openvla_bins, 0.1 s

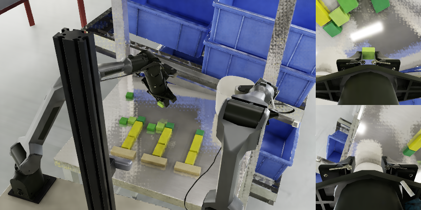R 294 65 1174, -1 46 89, -100 2 -2, 53. L 17 -15 1350, 22 59 78, -69 -47 55, 26. Camera 887, -1 -78 -62

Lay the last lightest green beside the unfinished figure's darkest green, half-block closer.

128 128 128 128 128 128 161 139 136 116 129 155 147 43
